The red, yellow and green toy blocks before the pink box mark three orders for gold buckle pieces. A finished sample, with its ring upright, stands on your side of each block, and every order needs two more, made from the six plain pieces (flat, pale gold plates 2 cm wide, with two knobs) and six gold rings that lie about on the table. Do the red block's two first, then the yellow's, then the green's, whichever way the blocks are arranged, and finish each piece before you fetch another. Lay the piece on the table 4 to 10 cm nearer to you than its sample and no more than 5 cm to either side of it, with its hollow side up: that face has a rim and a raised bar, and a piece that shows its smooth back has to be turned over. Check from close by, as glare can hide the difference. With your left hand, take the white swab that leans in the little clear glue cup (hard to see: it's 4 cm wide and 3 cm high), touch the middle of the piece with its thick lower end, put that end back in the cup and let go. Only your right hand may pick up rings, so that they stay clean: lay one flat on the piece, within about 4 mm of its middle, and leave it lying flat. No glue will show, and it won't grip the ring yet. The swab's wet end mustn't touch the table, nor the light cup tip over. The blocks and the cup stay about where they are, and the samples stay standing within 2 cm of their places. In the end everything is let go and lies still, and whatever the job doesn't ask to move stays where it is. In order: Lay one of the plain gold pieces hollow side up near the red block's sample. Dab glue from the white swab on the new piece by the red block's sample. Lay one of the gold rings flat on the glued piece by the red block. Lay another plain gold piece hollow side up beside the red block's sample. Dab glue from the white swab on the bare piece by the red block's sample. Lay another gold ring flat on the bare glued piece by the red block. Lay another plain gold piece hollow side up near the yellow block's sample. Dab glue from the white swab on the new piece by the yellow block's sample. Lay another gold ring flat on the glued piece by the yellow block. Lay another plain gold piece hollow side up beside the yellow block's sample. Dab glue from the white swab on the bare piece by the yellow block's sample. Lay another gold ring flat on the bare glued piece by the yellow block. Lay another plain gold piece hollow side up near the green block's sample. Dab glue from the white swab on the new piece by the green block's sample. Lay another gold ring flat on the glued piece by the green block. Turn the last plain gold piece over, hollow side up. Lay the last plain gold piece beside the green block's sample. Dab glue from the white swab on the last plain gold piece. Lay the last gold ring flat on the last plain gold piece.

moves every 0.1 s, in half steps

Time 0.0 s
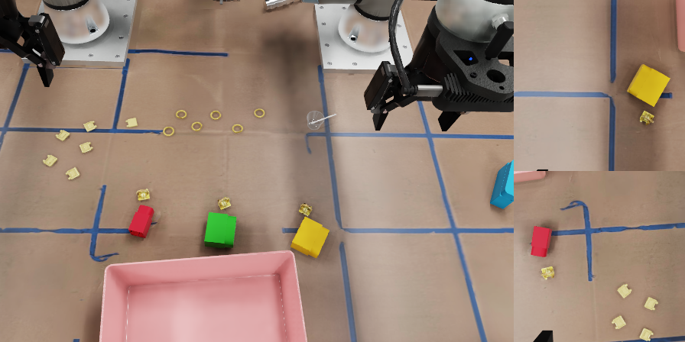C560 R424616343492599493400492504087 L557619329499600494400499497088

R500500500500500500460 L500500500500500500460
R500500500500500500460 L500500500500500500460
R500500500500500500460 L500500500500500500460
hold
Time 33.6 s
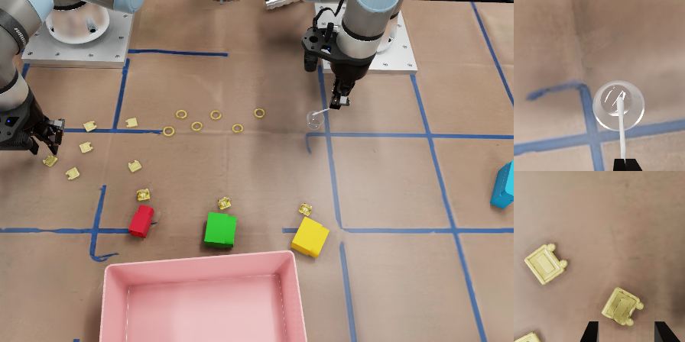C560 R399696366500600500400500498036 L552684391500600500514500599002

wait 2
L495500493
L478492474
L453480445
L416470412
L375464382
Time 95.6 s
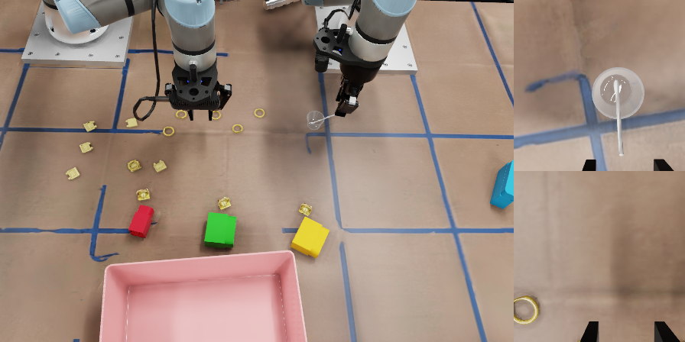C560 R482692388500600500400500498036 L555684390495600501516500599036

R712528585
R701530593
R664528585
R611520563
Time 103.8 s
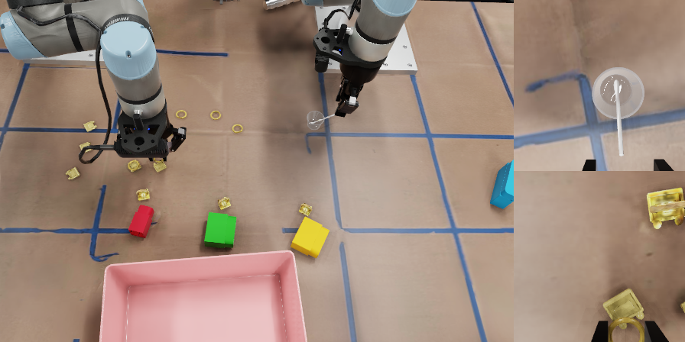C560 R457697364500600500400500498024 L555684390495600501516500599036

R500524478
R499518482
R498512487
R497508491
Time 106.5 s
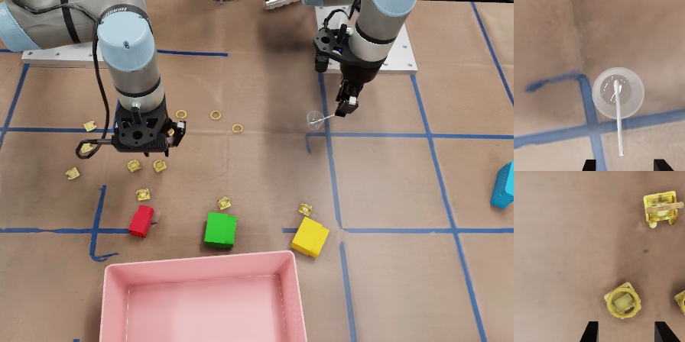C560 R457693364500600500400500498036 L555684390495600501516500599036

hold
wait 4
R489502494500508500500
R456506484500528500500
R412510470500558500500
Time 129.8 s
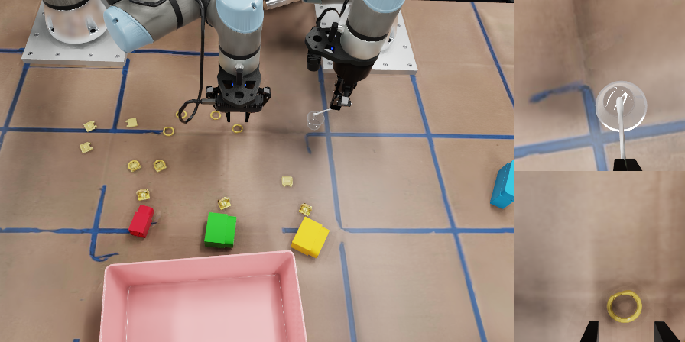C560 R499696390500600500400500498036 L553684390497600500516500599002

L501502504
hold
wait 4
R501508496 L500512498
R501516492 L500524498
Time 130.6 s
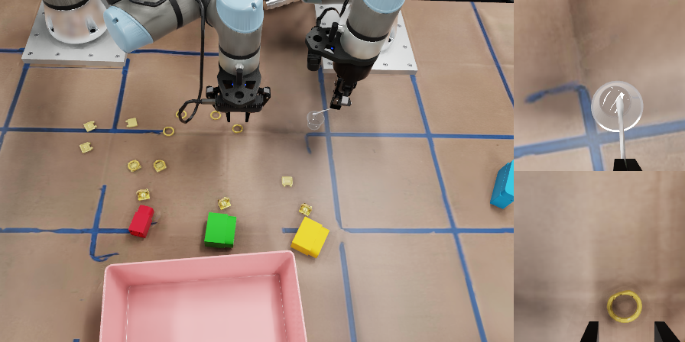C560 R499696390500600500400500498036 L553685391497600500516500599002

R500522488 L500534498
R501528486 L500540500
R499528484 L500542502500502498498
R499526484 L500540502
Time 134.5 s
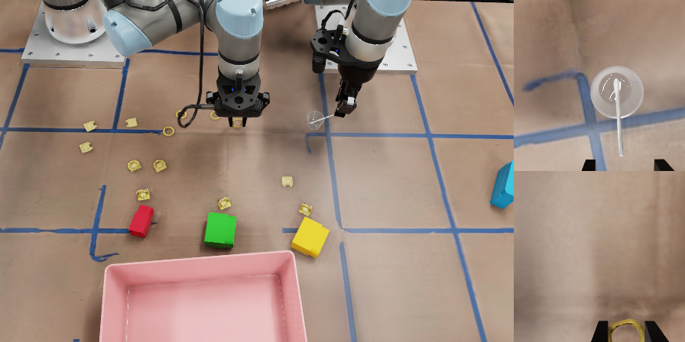C560 R499697388500600500400500498024 L556685390498600501517499599036

R500496498 L500496500
hold
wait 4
R513500486
R546498449
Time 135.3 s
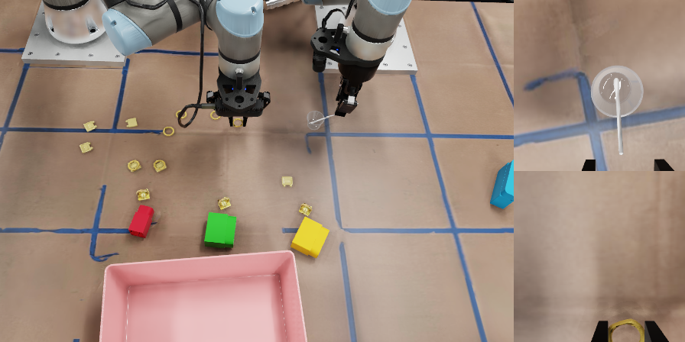C560 R500696387501600500400501498024 L556684390498600501517500599036

R589496400
R628498356
R653502331
R655506331
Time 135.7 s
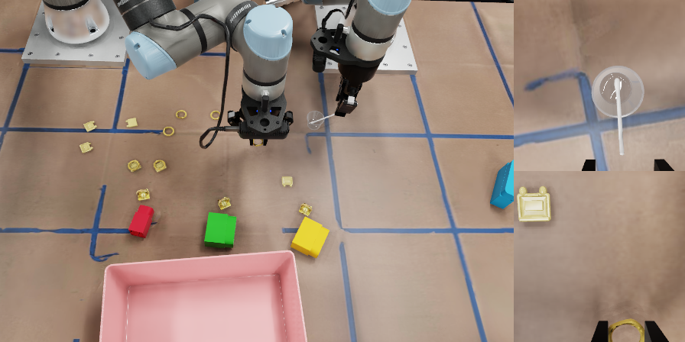C560 R513695371501600500400501498024 L555684390498600501517500599036

R629510361
R588510406
R552508446
R527506474
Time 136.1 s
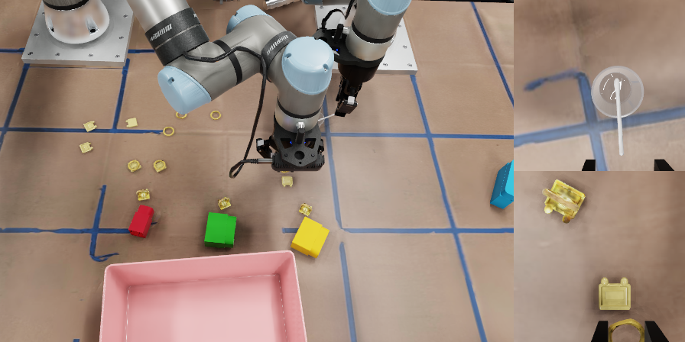C560 R525696358501600500400501498024 L555685390498600501517500599036

R514506490
R507506497
R502504500
hold
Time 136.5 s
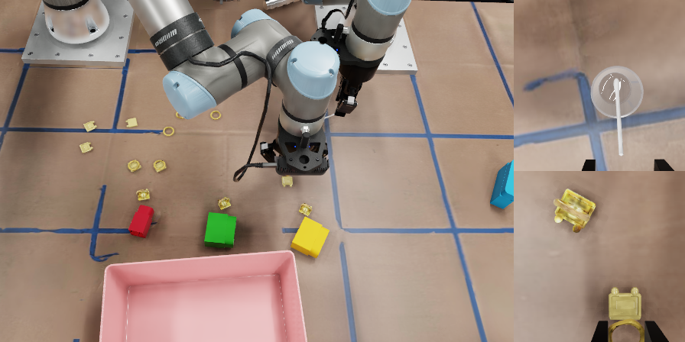C560 R527696357500600500400500498024 L555685390498600501517500599036

hold
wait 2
R499508494
R499516486
R500524476
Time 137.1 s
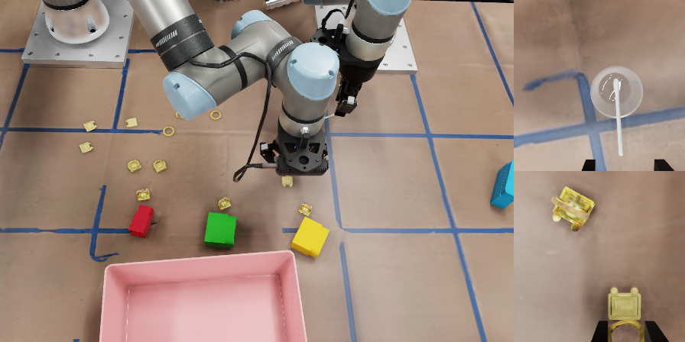C560 R527697357500600501400500498024 L555685390498600501517500599036

R501528472
R501522474
R501514482
R500508488
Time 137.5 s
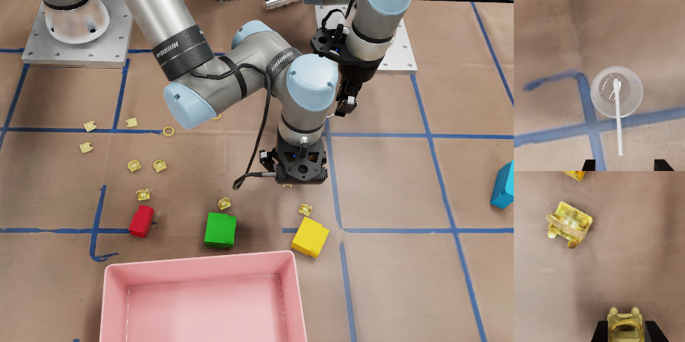C560 R527700354500600501400500498024 L555685390498600501517500599036

R501504492
R501500494498500500514
R501500494498500500512
R501498496500500500512
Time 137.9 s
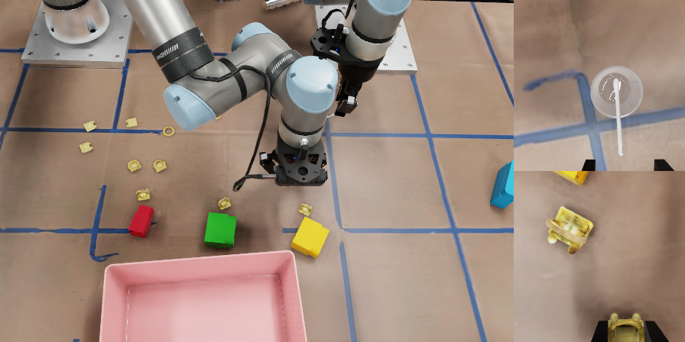C560 R527700353500600500400500498026 L555685390498600501517500599036

R500498498500500500512
R500498500500500500508
hold
hold
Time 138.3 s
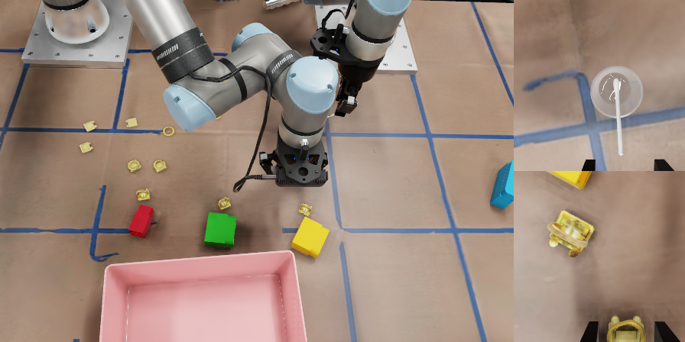C560 R527700353500600500400500498036 L555685390498600501517500599036

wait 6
R500456512
R500416522
R500418522
R501436518
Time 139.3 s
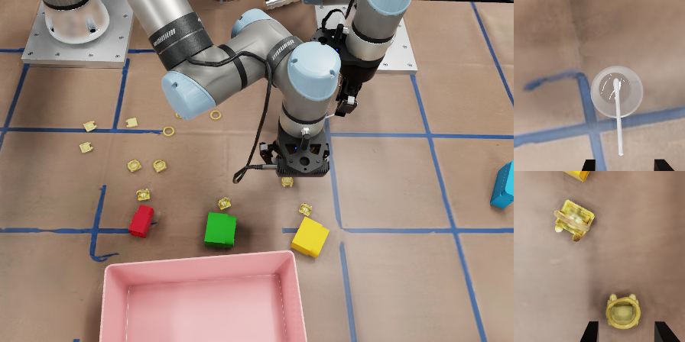C560 R526694355500600500400500498036 L555685390498600501517500599036

R500460510
R501478504
R502488500
R502494498
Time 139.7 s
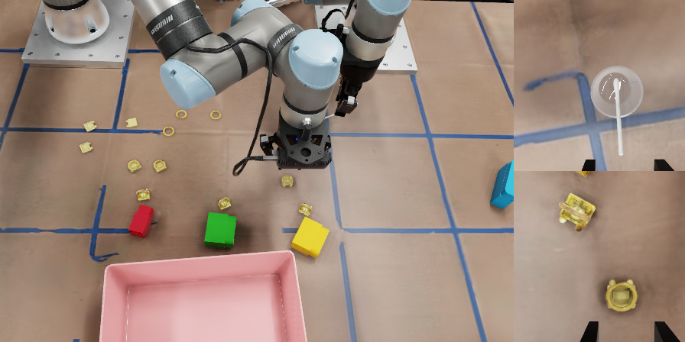C560 R526690357500600500400500498036 L555685390498600501517500599036

hold
hold
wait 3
R485502495500502500500
R449502481500512500500
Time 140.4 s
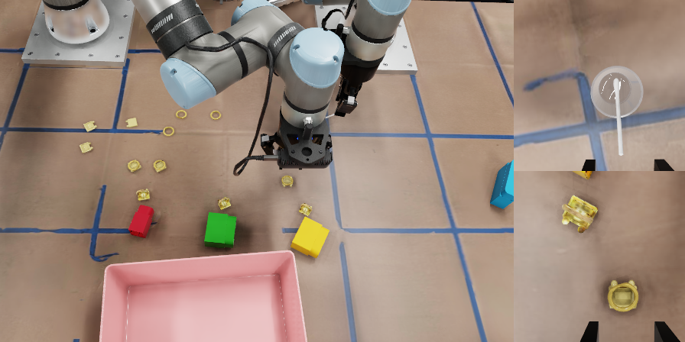C560 R526689356500600500400500498036 L555685390498600501517500599036

R389500462500526500500
R321496447500542500500
R254496443500560500500
R291498456500550500500
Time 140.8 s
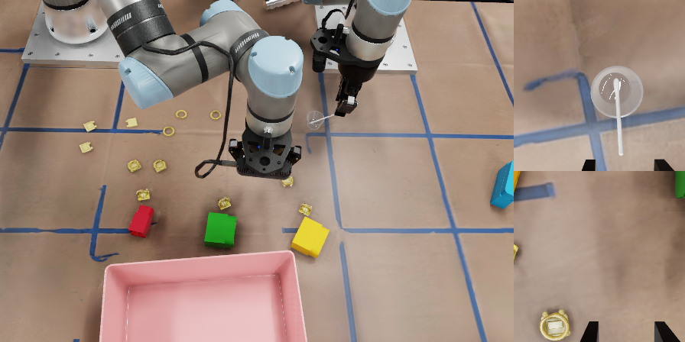C560 R508689350500600500401500513036 L555685390498600501517500599036

R252500469500560500500
R221504492500570500500
R272504499500558500500
R242510524500568500500
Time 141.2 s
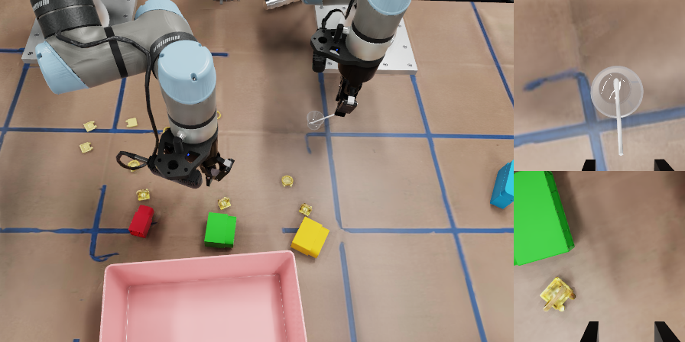C560 R481689347500600500407500536036 L556685390498600501517500599036

R228516552500576500500
R282516550500562500500
R273520577500568500500
R281526598500570500500
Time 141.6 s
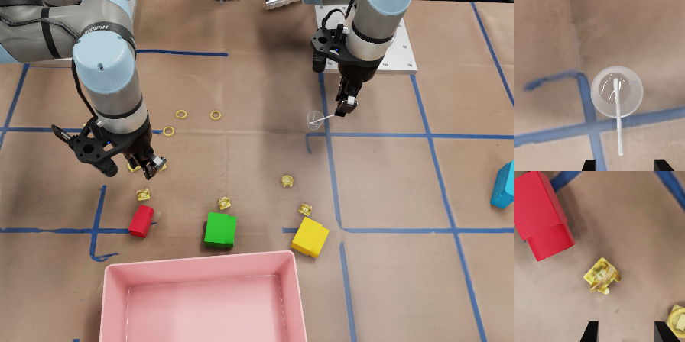C560 R449691353500600500422500563036 L556685390498600501517500599036

R286532618500574500500
R306534627500572500500
R344532620500564500500
R389526596500548500500
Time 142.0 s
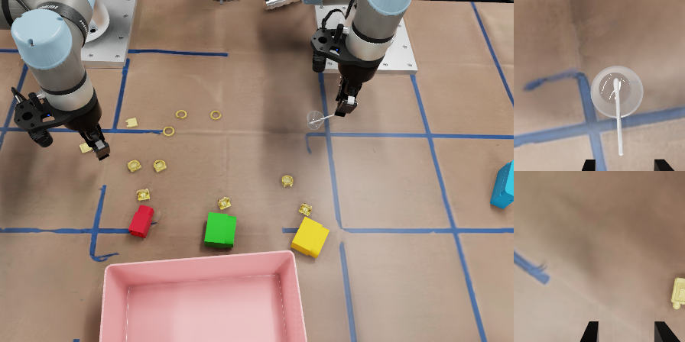C560 R425694367500600500443500582036 L556685390498600501517500599036

R431518565500532500500
R462512540500518500500
R482508521500510498500
R492504511
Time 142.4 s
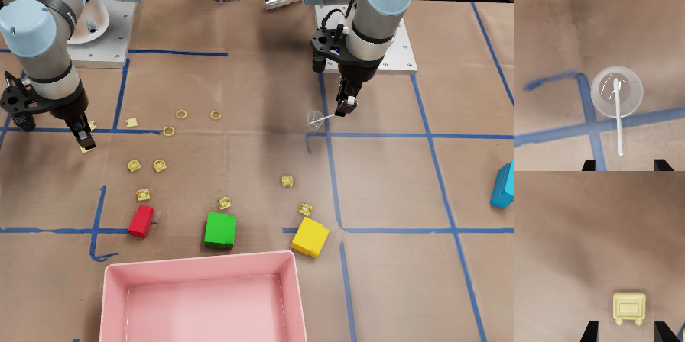C560 R419696373500600500452500588036 L556685390498600501517500599036

R497502506
R499502504
hold
hold
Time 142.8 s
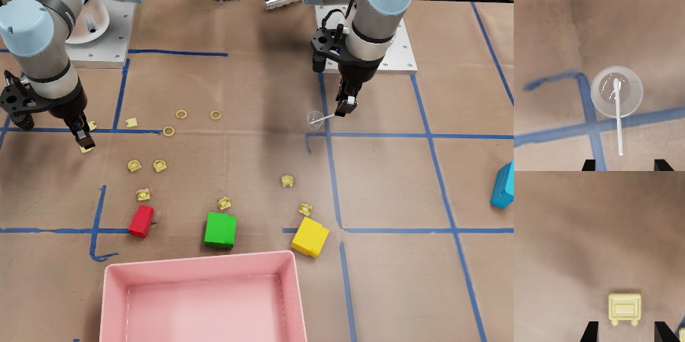C560 R418696373501600500453500588036 L556685390498600501517500599036

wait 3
R494510497
R489520494
R485532493
R481538491
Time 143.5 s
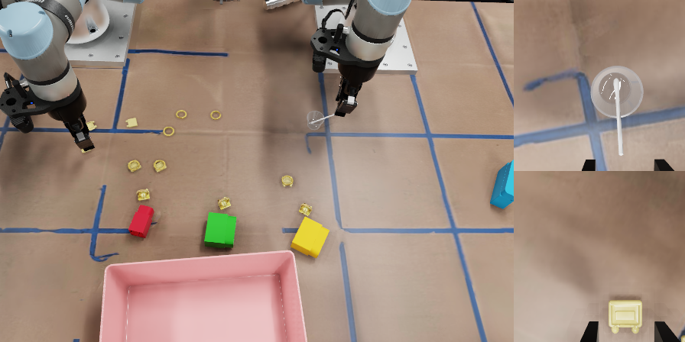C560 R417698373501600500453501588036 L556685390498600501517500599036

R485532493
R491522496
R494514499502500500494
R498508500502500500494
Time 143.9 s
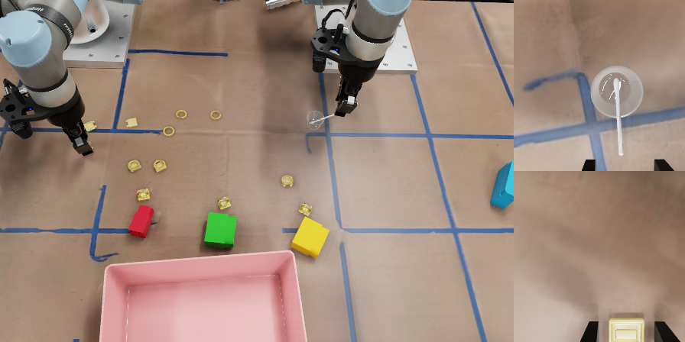C560 R416701372501600500453501588036 L556685390498600501517500599036

R498504500502500500494
hold
hold
hold
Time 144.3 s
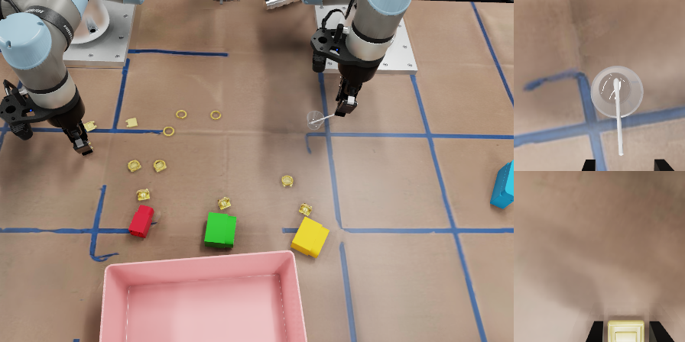C560 R416702372500600500453500588029 L556685390498600501517500599036

hold
hold
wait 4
R500500500498500500482
R500500500498500500482
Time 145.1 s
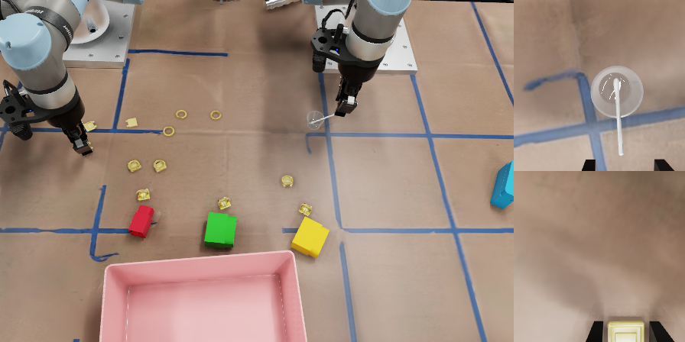C560 R416702372500600500453500588029 L556685390498600501517500599036

R500500500498500500482
hold
R502500500500500500492
R502500500500500500492
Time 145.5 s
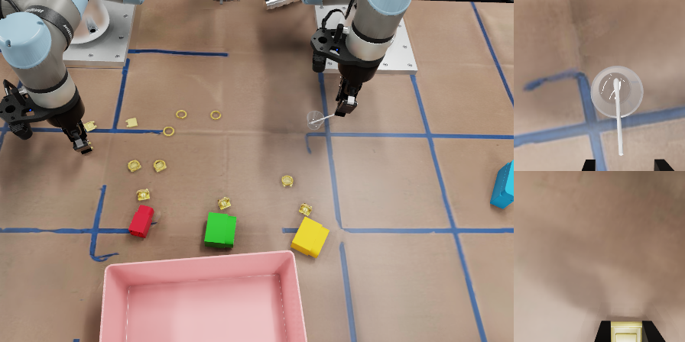C560 R416701372501600500453501588021 L556685390498600501517500599036

R502500500500500500492
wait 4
R500470500
R498440500
R498412500
R498392500
R498412500
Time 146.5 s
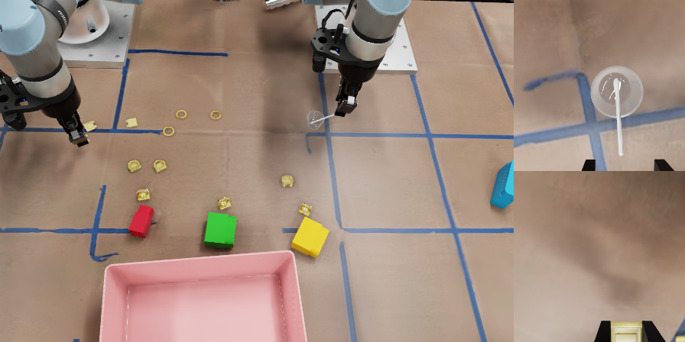C560 R416693372501600500453500588021 L556685390498600501517500599036

R498438500
R498464500
R498482500
R498490500
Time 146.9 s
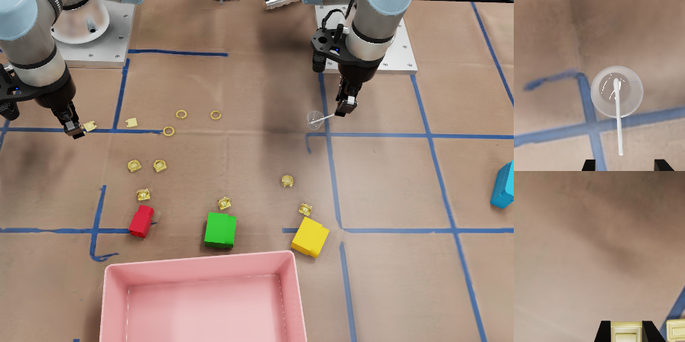C560 R416687372501600500453500588021 L556685390498600501517500599036

R498496500
hold
hold
hold
R508498491500496500490
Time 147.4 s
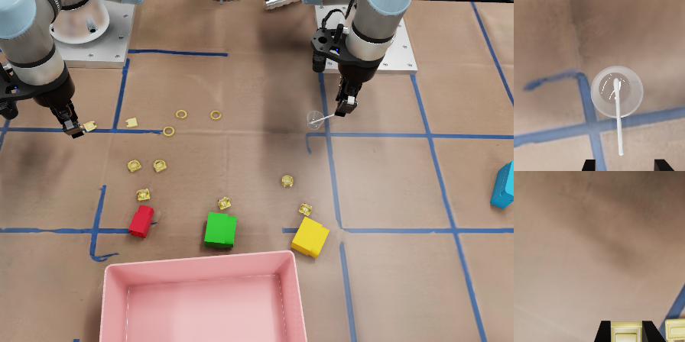C560 R416686372501600500453500588021 L556685390498600501517500599036

R528494469500486500490
R562488436502474500490
R609482402502456500490
R664482371502440500490
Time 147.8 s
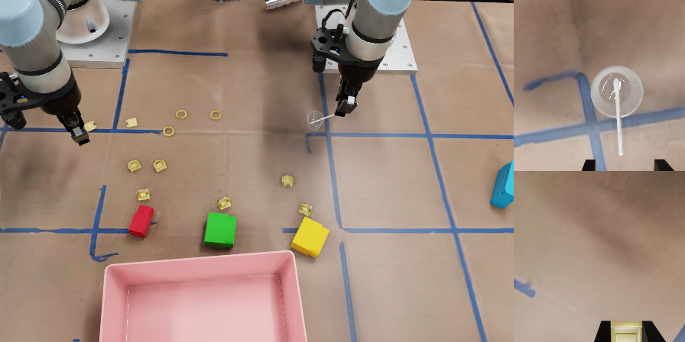C560 R420685367501600500447500585021 L556685390498600501517500599036

R726486354500426500490
R692492384500440500490
R742504389500432500490
R792518405500426500490
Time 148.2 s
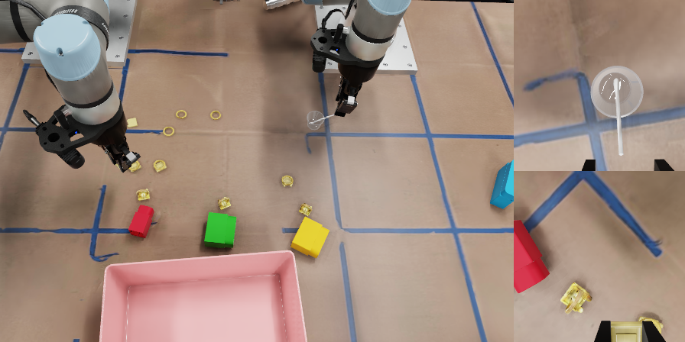C560 R447683349501600500424500565021 L556685390498600501517500599036

R744518431500440502490
R796532450500430502490
R722530473500448502490
R771542496500440500490
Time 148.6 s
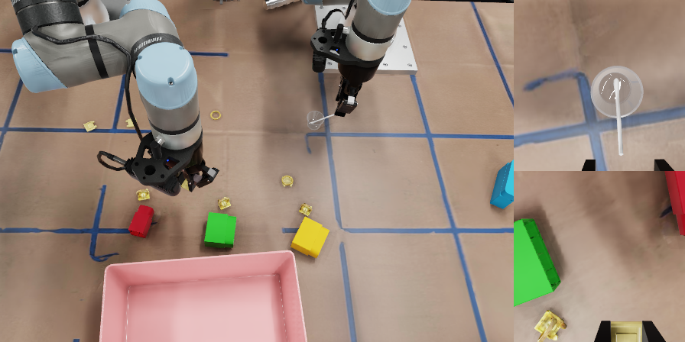C560 R479686341500600500409500542021 L556685390498600501517500599036

R706536505500454500490
R753548528502446500490
R779560555502442500490
R728552552502452500490
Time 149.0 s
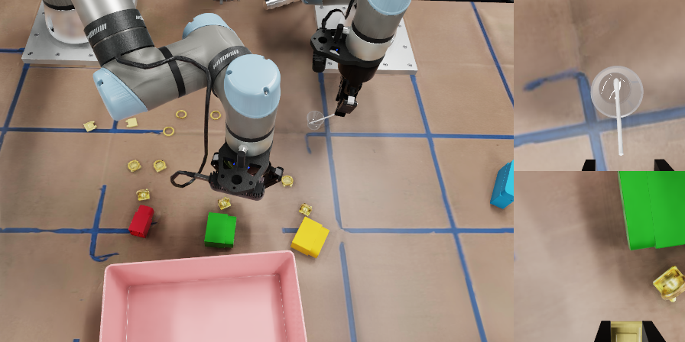C560 R508690343500600500402500521021 L556685390498600501517500599036

R733556571500452500490
R706554576500456500490
R668548569500464500490
R618536554500474500490
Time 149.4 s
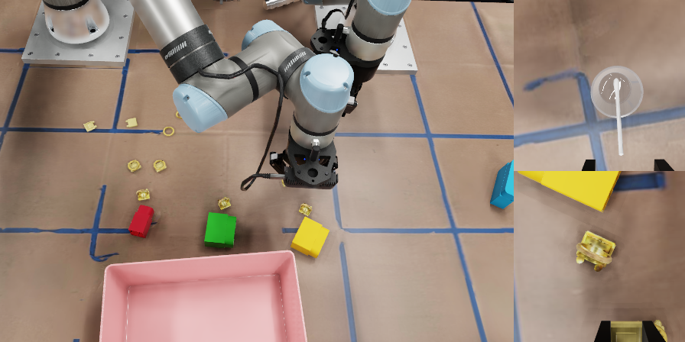C560 R533696351500600500400500503021 L556685390498600501517500599036

R571524535500484500490
R539516521500492502490
R518510511
R509508508
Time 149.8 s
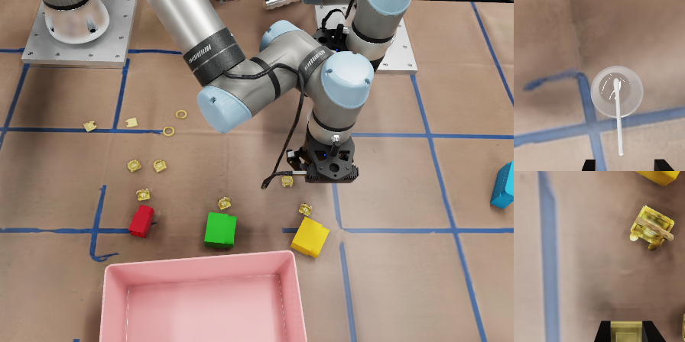C560 R540698354500600500400500498021 L556685390498600501517500599036

R503506505
R501506504
R500504502
hold
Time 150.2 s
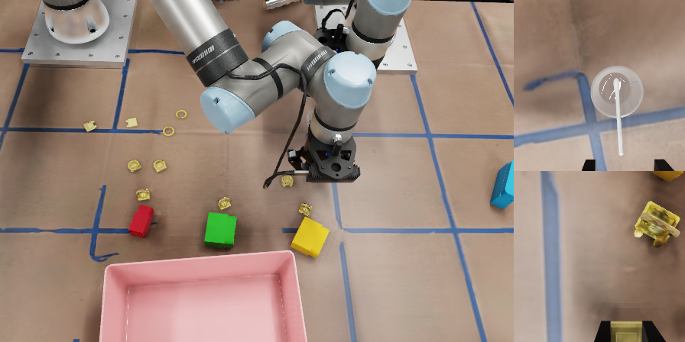C560 R540699355500600500400500498021 L556685390498600501517500599036

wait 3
R500506498
R500512498
R500518500
R500518500
R498514500
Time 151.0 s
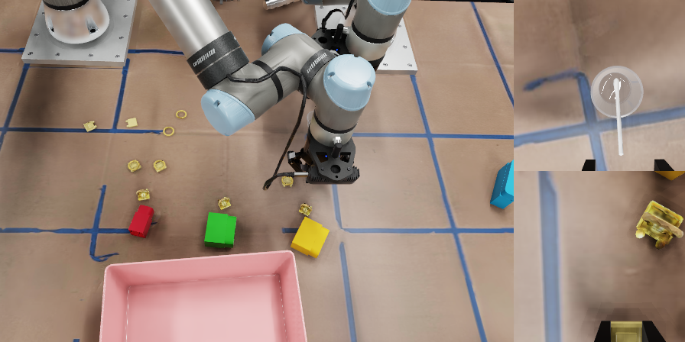C560 R540700355500600500400500498021 L556685390498600501517500599036

R498510500
R498506500500500498515
R500504500500500498515
R500502500500500500515
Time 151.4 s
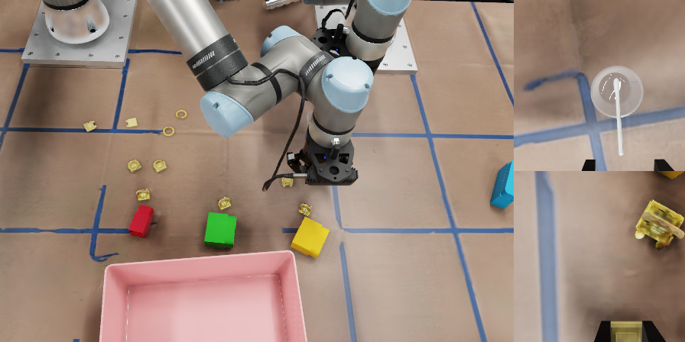C560 R540701354500600500400500498021 L556685390498600501517500599036

R500500500500500500515
R500500500500500500512
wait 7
R500474500
R500450500
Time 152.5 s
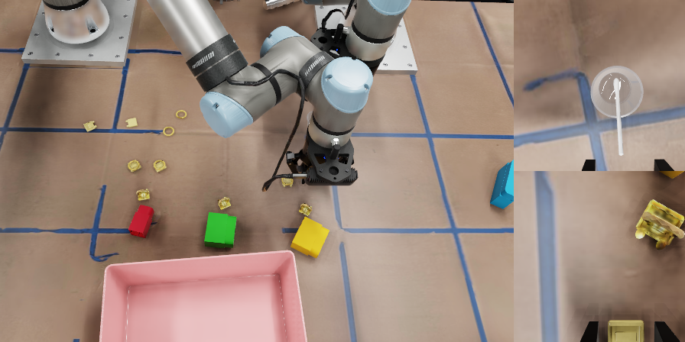C560 R540701355500600500400500498036 L556685390498600501517500599036

R500452500
R502456498
R502470498
R502482498
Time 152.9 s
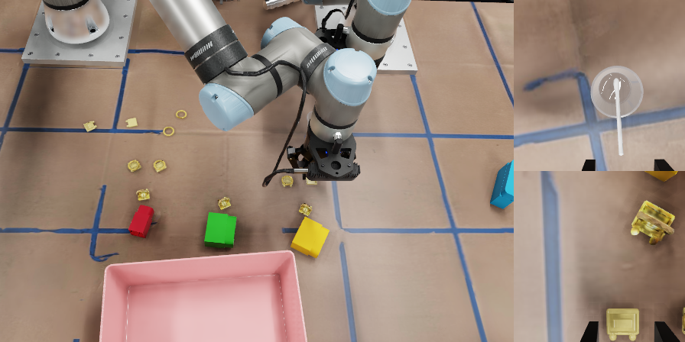C560 R540697355500600500400500498036 L556685390498600501517500599036

R502488498
R502492498
R502496498
hold
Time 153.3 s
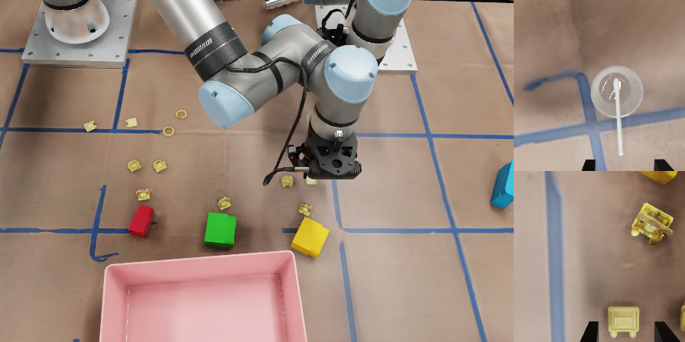C560 R540695354500600500400500498036 L556685390498600501517500599036

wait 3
R493502505
R472498517
R443494536
R407490562
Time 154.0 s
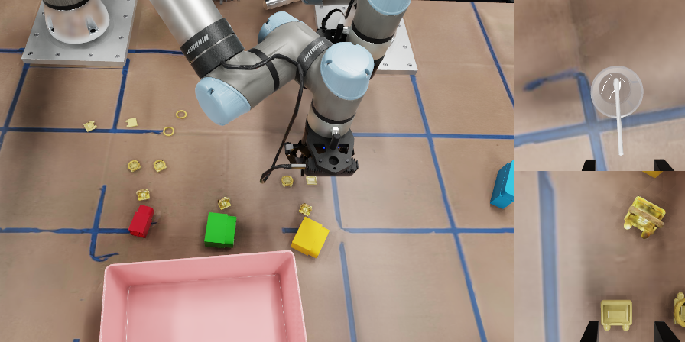C560 R539695356500600500400500498036 L556685390498600501517500599036

R372488587
R341490613
R319494636
R305502656
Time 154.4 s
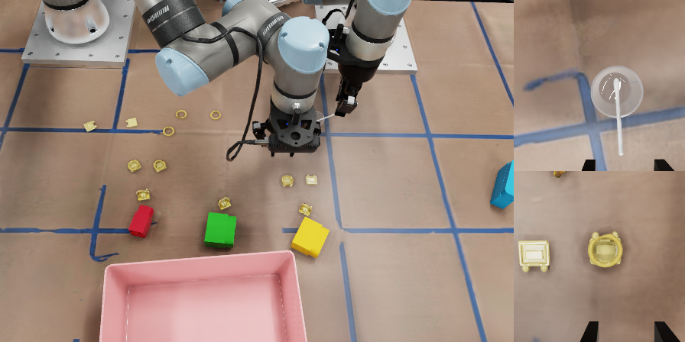C560 R520693369500600500400500498036 L556685390498600501517500599036

R301508667
R346510631
R354514630
R368518622
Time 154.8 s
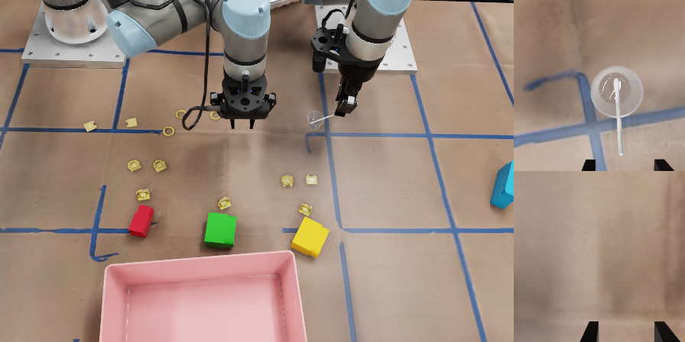C560 R500694386500600500400500498036 L556685390498600501517500599036

R380518614
R404516594
R433512565
R460508540
